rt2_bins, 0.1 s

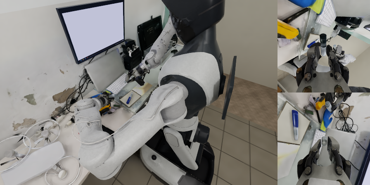R 383 33 167, 48 65 -58, 54 30 78, 20. L 416 192 123, 21 -84 -51, 44 -38 81, 18. Camera -45 530 747, 37 -57 -74, -83 -55 1

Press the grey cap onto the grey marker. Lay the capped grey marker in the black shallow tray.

0 127 131 128 128 127 130 255 128 127 128 127 129 131 255
